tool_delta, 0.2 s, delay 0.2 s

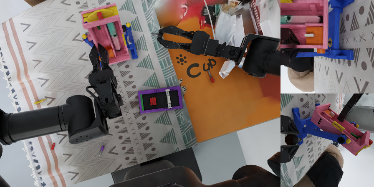R 89 706 218, -90 33 29, 21 -26 94, 24. L -147 668 158, -23 48 85, -97 0 -26, 7. Camera 808, 1 100 -1, 100 -1 0

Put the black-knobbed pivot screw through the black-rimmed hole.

R539511514511515472476 L500500500500500500493
